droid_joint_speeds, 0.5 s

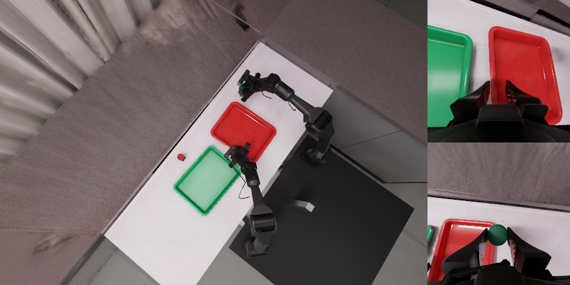R joints -5 115 -109 7 58 -11, 518 -307 210, 53 6 -85, 11 -99 -1, 37. L joints -47 116 -79 23 24 -67, 365 -53 71, 49 -28 -83, -5 -96 29, 32. Camera 347 167 1273, 11 -15 -98, -80 -60 0

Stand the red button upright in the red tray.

[0.22, -0.13, 0.28, -0.08, -0.15, 0.13, 1.00, 0.26, -0.06, 0.06, -0.39, -0.12, 0.83, 0.62]
